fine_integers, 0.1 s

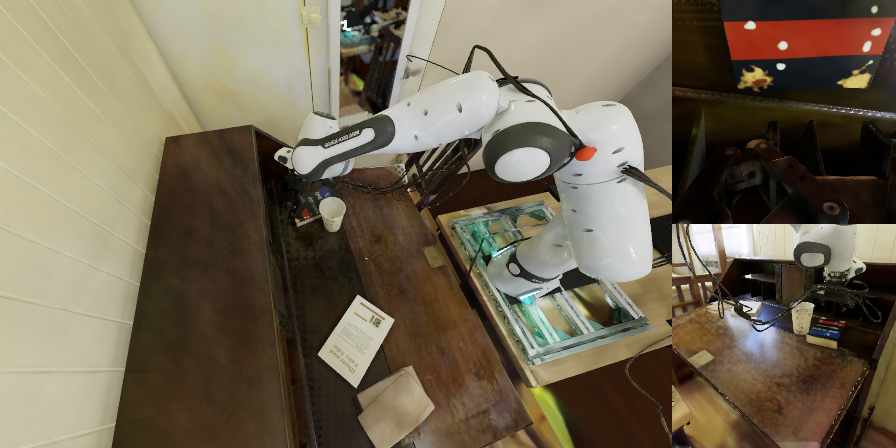R 691 -372 68, 47 18 -87, -26 96 7, 67. Camera 637 126 746, -13 -51 -85, -97 23 1
69103,-37245,6808,-3198,26094,1786,6716

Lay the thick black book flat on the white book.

69572,-38423,6660,-3640,25744,2268,6666
